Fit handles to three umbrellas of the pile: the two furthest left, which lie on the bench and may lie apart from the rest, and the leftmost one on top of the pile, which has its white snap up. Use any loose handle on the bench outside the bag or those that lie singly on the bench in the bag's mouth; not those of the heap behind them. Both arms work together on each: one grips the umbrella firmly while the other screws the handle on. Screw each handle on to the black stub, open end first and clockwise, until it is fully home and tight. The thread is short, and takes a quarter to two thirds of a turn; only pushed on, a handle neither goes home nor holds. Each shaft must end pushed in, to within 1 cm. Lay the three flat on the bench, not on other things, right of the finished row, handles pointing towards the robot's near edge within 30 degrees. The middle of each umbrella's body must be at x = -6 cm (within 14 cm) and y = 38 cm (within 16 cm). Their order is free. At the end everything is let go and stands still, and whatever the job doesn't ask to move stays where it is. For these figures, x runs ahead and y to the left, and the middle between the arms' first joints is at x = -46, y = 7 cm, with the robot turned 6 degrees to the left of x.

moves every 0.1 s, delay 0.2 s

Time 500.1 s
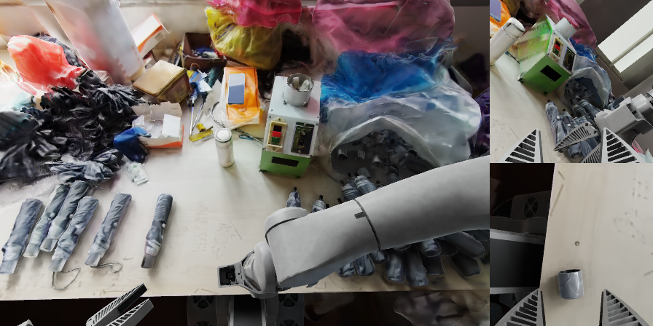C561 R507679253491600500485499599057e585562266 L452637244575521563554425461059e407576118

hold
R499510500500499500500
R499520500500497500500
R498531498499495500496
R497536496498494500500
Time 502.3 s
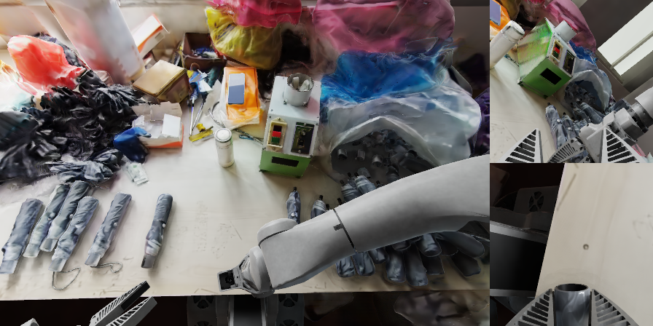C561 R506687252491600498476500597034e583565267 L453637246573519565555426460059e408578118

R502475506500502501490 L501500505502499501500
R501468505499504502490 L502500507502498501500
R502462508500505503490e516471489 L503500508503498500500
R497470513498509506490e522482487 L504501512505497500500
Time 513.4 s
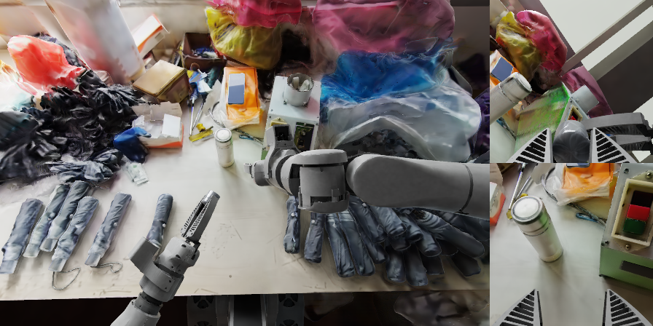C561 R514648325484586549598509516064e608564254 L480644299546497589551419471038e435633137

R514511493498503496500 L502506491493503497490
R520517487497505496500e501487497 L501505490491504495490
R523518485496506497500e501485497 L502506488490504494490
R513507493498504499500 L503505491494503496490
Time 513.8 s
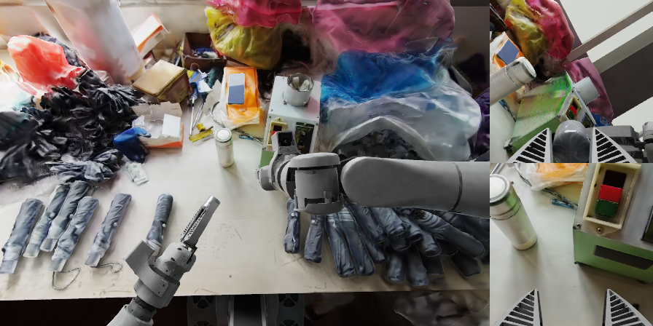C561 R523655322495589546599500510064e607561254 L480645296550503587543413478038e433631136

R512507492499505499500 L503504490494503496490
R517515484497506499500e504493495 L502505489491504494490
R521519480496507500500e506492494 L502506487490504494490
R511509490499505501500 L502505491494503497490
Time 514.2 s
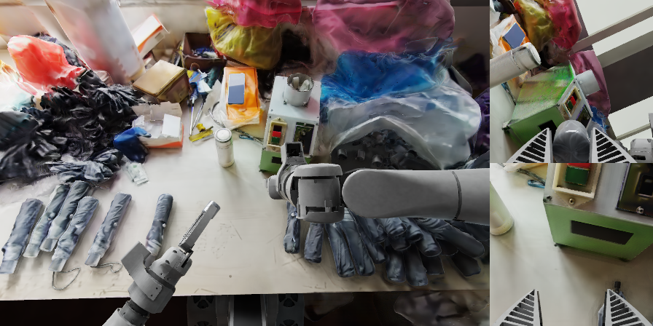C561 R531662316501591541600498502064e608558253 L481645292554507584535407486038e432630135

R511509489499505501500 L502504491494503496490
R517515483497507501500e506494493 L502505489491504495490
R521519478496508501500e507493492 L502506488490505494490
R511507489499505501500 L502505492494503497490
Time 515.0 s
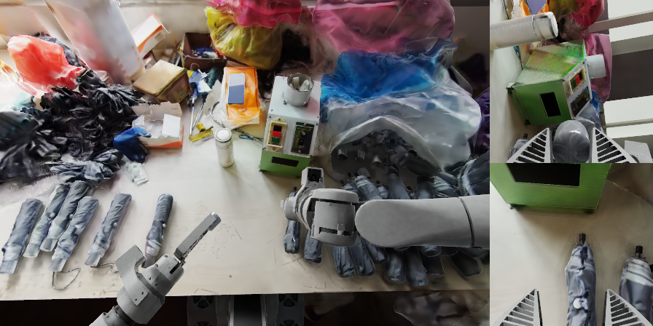C561 R545674302506595532599499485064e613555248 L481647284563514576517402504038e425628136

R498497503 L501507484488505492490
R498499502e494487502 L500508488491504495490
R498499502e493484502 L500507490492503496490
R499496505 L499506490492503496490
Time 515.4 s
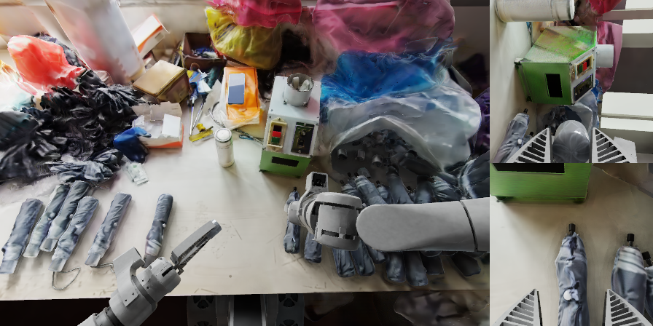C561 R546675301506595531599499484064e612552248 L483647280569517570508402516038e418626137

L499506491493503497490
L498506492494502497490
Re495489501 L498505494495502498490
Re494488502 L498505495495502498490
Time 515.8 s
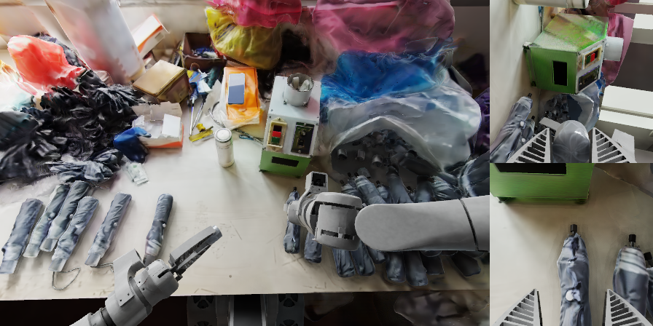C561 R545674302506594532599499484064e610549249 L483648276573518566502403524038e413623139

R499499502 L499504494495502497490
L499505493495502497490
L499505495496501498490
L500505497
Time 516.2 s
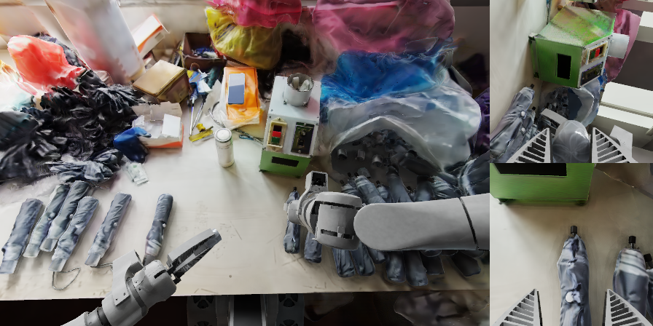C561 R545674302506594533599499484064e609547249 L483648275575519563499404530038e410621140

L500503498
L500503498
L499503499
L499502499
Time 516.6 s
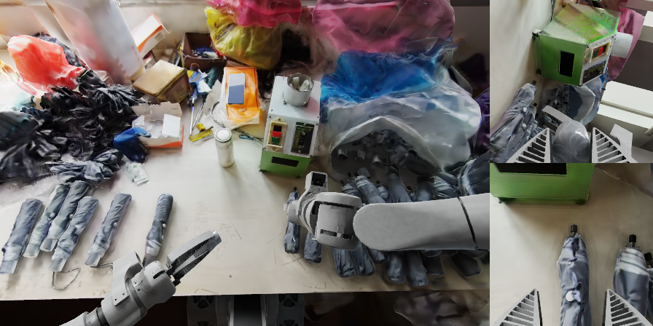C561 R545674302506594532599499484064e609547249 L483649274576519563498405531038e409620140

L500502499
hold
hold
hold
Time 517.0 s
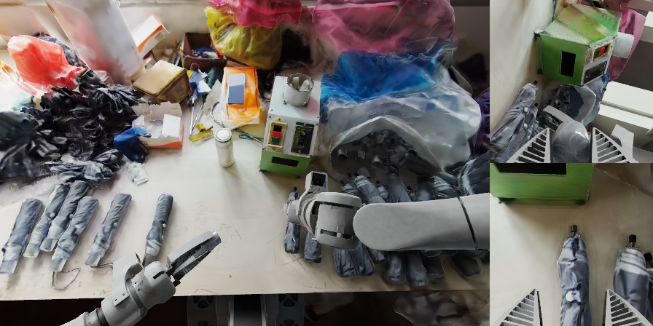C561 R545674302506594532599499484064e609547250 L483649274576519563498405532038e409620140

R501510500496499501500
R501521501492499502500
R502532500489499502500
R501537500489499502500
R500529499491499501500e497526509
R499524498495499500500e499526506
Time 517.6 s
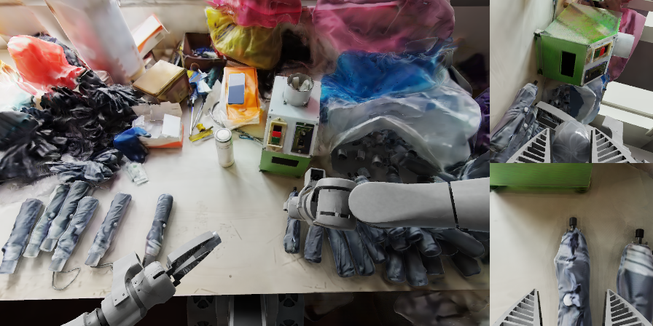C561 R546684304504598521599500484064e608552252 L483649274576519563498405532038e409620140

R501525499497499500500
R501524499
R499520501
R498516500
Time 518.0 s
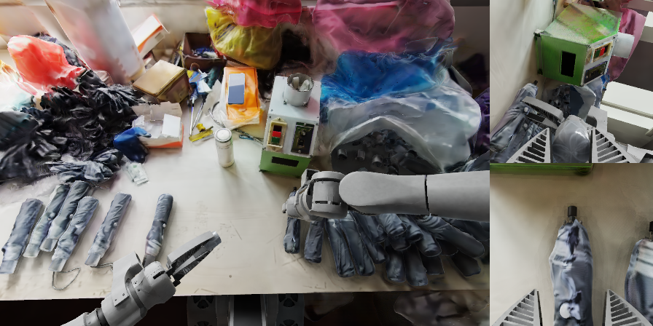C561 R547693304503599517599499485064e607560254 L483649274576519563498405532038e409620140

R498513500e501515501
R498507500500500500460e502512500
R501504497499500500460
R501502498500500500460
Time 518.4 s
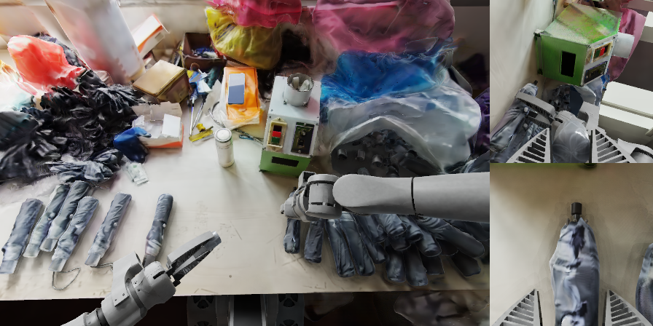C561 R546697305503599517599500485048e606563255 L483649274576519563498405532038e409620140

R500501498500500500460
R500501498500500500460
R501501498
R501501498
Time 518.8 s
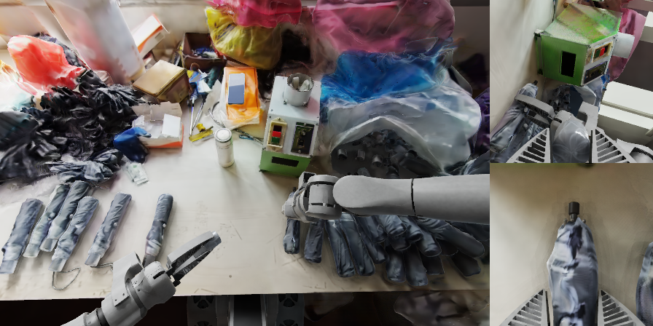C561 R546698305503599517599500485048e606564255 L483649274576519563498405532038e409620140

R501500498
R501499498
R500486499
R500473499
R494461504502494500490
R488456507504489500490
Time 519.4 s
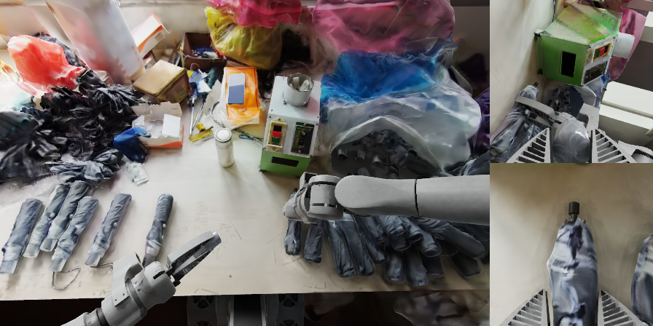C561 R547694304503599516599499485048e607562254 L483649274576519563498405532038e409620140

R484465509507485500490e505484493
R483477509508482501490e504489495
R482486505507481501490
R482487504506482500490
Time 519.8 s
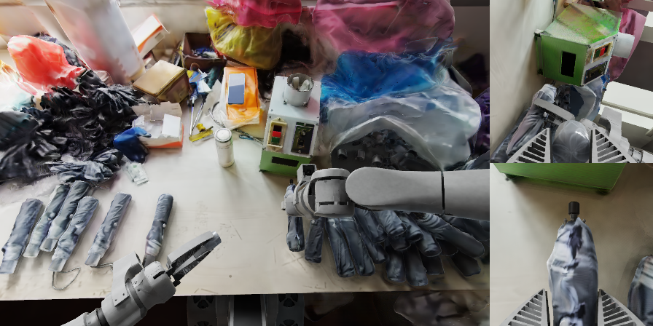C561 R541681306499597524600500505048e609555252 L483649274576519563498405532038e409620140

R483487504506482500490
R484488504506481500490
R484488503506481500490
R485488503506481500490
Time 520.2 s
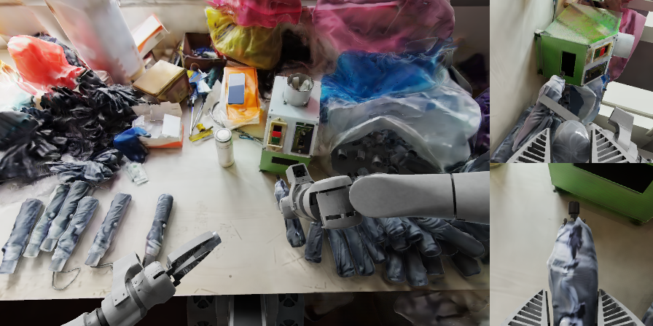C561 R534677308492595531595498530048e609552251 L483649274576519563498405532038e409620140

R486489503506481500490
R486490503506482500490
R487490502506482500490
R488490502506482500490
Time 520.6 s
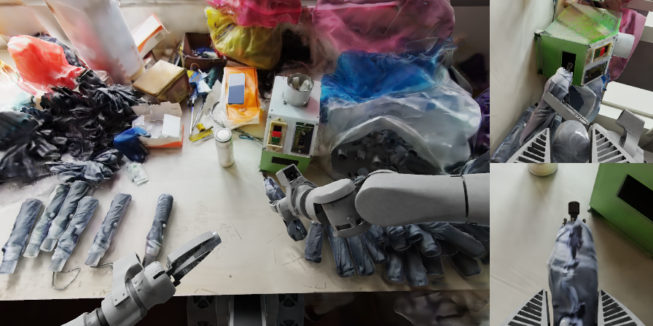C561 R528673309483592536584494554048e610550249 L483649274576519563498405532038e409620140

R489491502505482500490
R488491502505481500490e507502494
R490491502505481500490e507504494
R490492501505482500490
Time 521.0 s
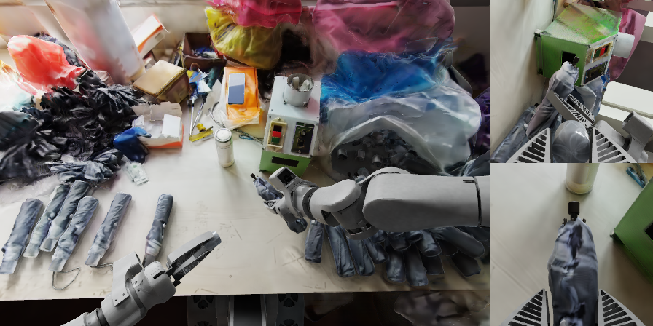C561 R523670310473589537566489574048e612549247 L483649274576519563498405532038e409620140

R491493501505482499490
R491493501505482499490
R492493502505482499490
R492493503505482500490
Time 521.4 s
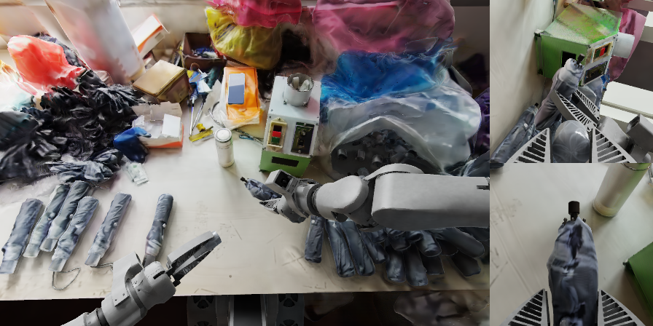C561 R518667310464587535544483588048e614549246 L483649274576519563498405532038e409620140

R492493503505482500490e506504495
R493493503505482500490e505505496
R493494501504482499490
R494496500504482499490
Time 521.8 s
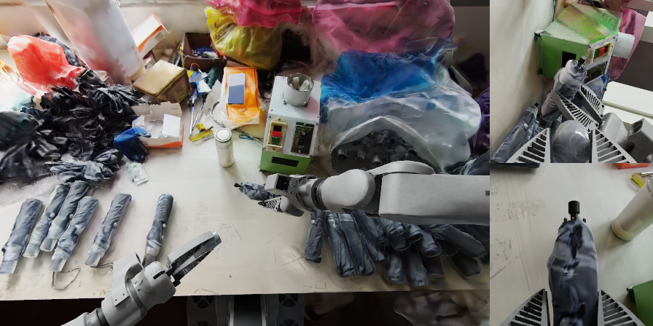C561 R515665310457585530519476595048e615549244 L483649274576519563498405532038e409620140

R495495501505481499490
R496495501505481499490
R496496500504481499490
R496497500504481499490e500507503
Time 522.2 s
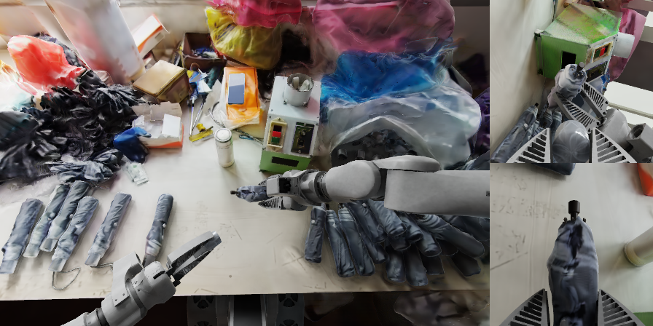C561 R514664310451584523493470595048e615550244 L483649274576519563498405532038e409620140

R498499498504481498490e499509504
R498499498504481498490
R499500498504481498490
R499500497503481498490
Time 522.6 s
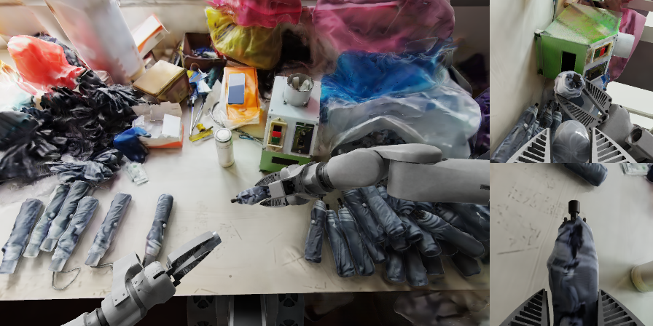C561 R514664309449585515467465588048e614551246 L483649274576519563498405532038e409620140

R499500497502484498490
R498499498502488499490
R498499498502493500490
R498499499
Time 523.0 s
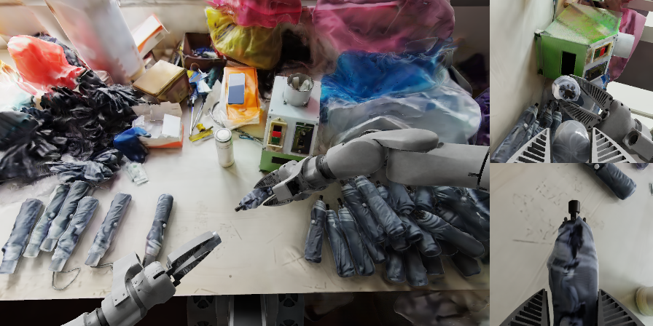C561 R514665308449586507448463577048e612553248 L483649274576519563498405532038e409620140

hold
hold
R499498500
R499498500
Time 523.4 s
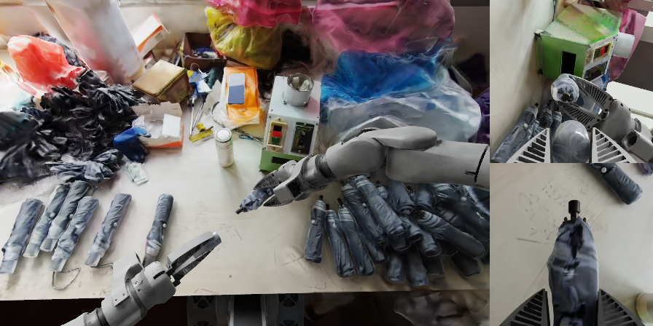C561 R514665308448585506446462575048e612553248 L483649274576519563498405532038e409621141

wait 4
L506504510
L512509520500501501490
L513511530
L513510532500500501490
L511509530
L507506523
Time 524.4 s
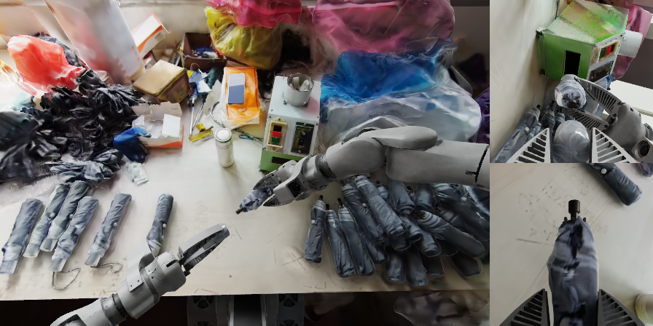C561 R514664308448585506446462575048e612553248 L489654282577520561499406533038e409626148

L507504518
L508503515
L507502513
L505501511
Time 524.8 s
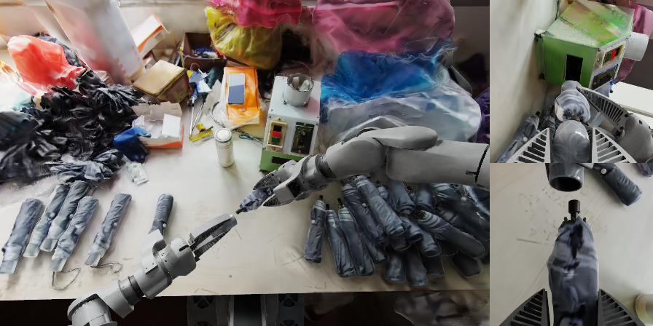C561 R514664308448585506446462575048e612553248 L493657288577521561500405533038e409631155

L504501510500500500490e499504511
L502501508e498502509
L501501507
L502500506
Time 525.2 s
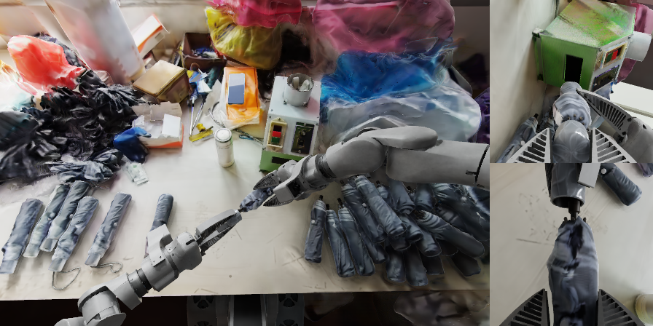C561 R514664308448585506446462575048e612553248 L496657291577521561500405533038e410633158

L502501507
L502501507
L502501506
L501500504
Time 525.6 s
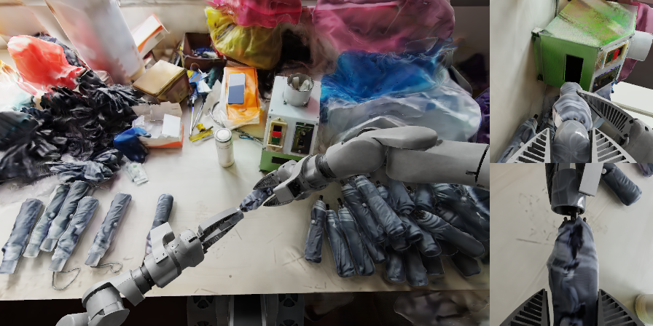C561 R514664308448585506446462575048e612553248 L497658292577521560500405533038e410634160

L499500503
L498500503
L498500503
L498500503
L499499503
L499500502
hold
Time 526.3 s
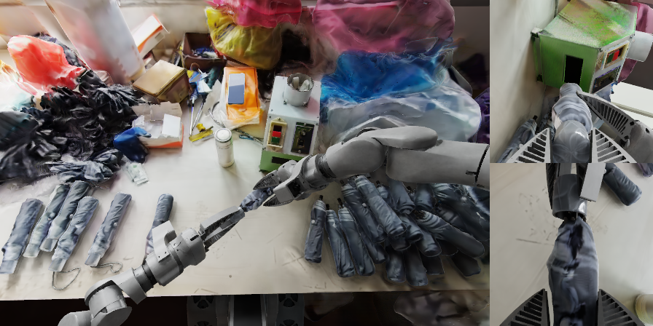C561 R514664308448585506446462575048e612553248 L498658293577521561500405533038e410634160

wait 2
L500499502
L502499505
L503500506502501502490
L502500505505501503490
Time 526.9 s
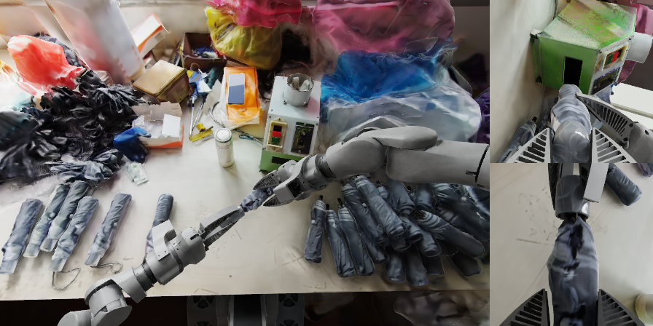C561 R514664308448585506446462575048e612553248 L498658294577520561500405532038e410634161

R499500498 L502499502508502505490
R498500497 L502498499509503507490
R497500497 L501499497511503509490
R497500497 L502499496513504510490
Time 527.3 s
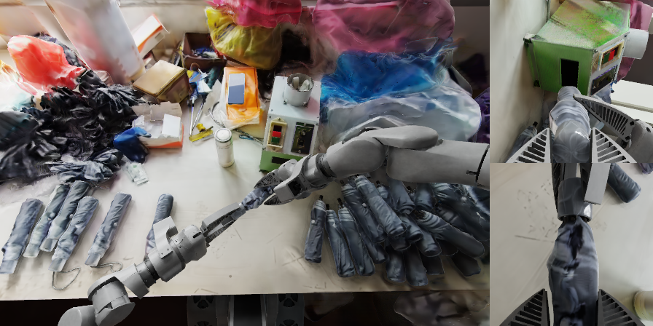C561 R515664309449586507446462575048e612553248 L498658296576520561507403524038e410635163

R497500497 L502500497513504510490
R498500497 L502502497514505511490
R498500497 L502502499515505512490
R498500497 L501502499515505512490
